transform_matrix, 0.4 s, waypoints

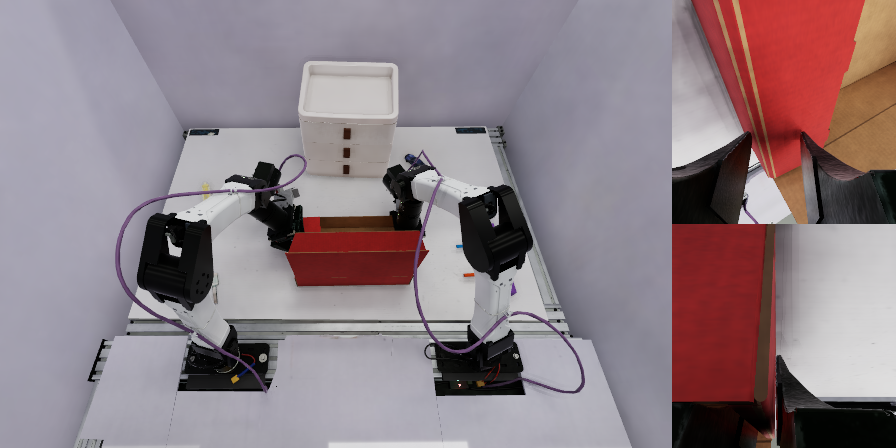R 281 -159 20, -13 -3 -99, 1 -100 3, 8. L 271 135 71, -2 -52 -86, -1 -86 52, 39. Camera -117 27 853, 51 1 -86, 0 -100 -2
right matrix: 0.992 0.006 -0.128 0.281 0.002 -1.000 -0.029 -0.159 -0.128 0.028 -0.991 0.020; gripper: 0.008
left matrix: 1.000 -0.014 -0.025 0.271 -0.025 -0.856 -0.517 0.135 -0.014 0.517 -0.856 0.071; gripper: 0.039

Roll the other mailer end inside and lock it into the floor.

right matrix: 0.992 -0.001 -0.130 0.280 -0.002 -1.000 -0.010 -0.155 -0.130 0.010 -0.991 0.019; gripper: 0.000
left matrix: 1.000 0.008 -0.024 0.274 0.008 -1.000 -0.010 0.141 -0.024 0.010 -1.000 0.055; gripper: 0.029
